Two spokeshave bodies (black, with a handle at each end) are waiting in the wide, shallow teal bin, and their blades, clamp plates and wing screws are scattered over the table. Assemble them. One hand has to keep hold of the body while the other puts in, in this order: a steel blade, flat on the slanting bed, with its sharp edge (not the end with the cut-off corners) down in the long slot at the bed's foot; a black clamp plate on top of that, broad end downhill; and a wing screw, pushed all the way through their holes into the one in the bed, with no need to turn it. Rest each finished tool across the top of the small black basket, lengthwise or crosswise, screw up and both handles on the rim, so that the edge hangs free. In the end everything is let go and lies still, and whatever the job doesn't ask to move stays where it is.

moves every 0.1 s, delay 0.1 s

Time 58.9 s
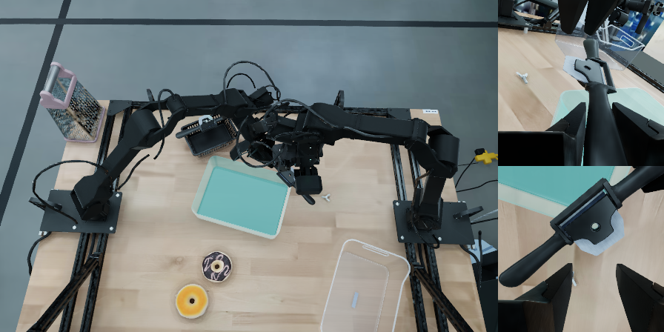C566 R537724346498600499505501600032 L520731353557520420430461441019

R521506493498555502500
R521506493498555502500
R520508493498555502500
R520509493497555503500
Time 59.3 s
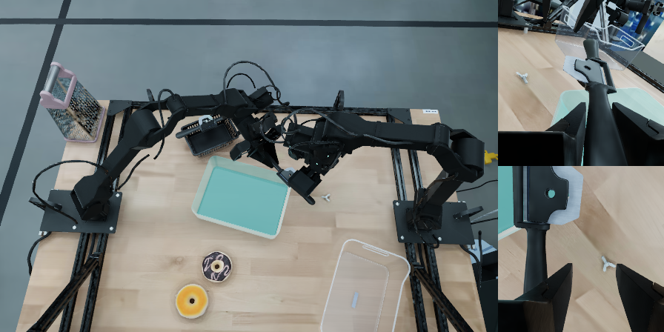C566 R546727343496600502580502560032 L520731353557520420430461441019

R519510493497555504500
R518512494497555504500
R516515495496555504500
R515517495496555504500
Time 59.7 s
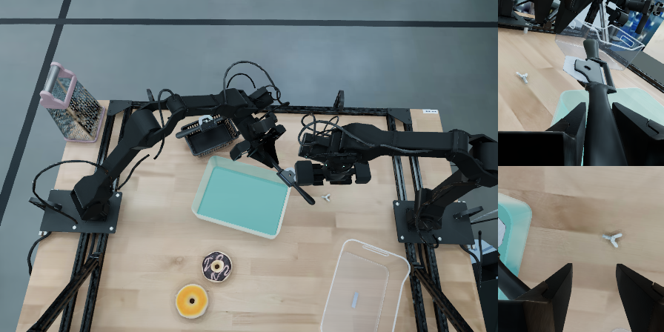C566 R553731341494600504600506498032 L520731353557520420430461441019

R510519496496555505500
R508521498496555505500
R504522499495555505500
R501522500495555505500
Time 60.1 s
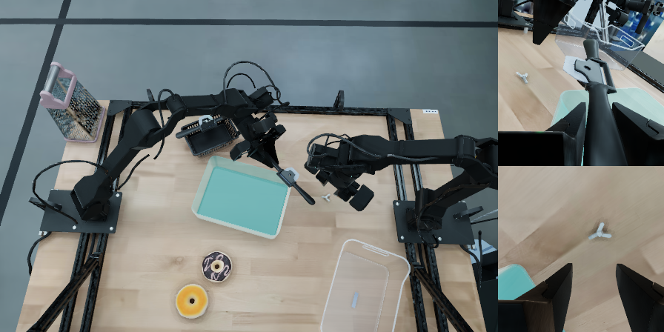C566 R558738340492599506570510429032 L520731353557520420430461441019

R500521500496551505500
R500521500496547505500
R500517500496539505500
R500515500496535504500
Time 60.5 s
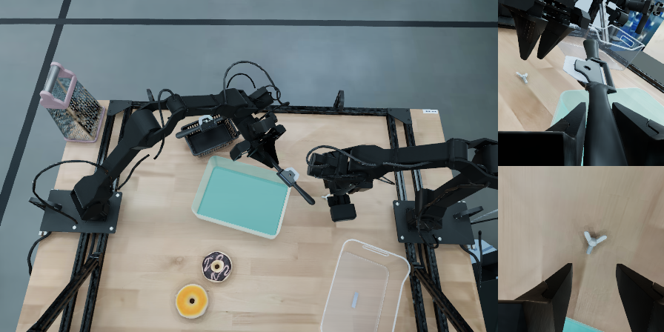C566 R558747339490599509507510401032 L520731353557520420430461441019

R501508501498519502500
R500503501500506501500
hold
hold
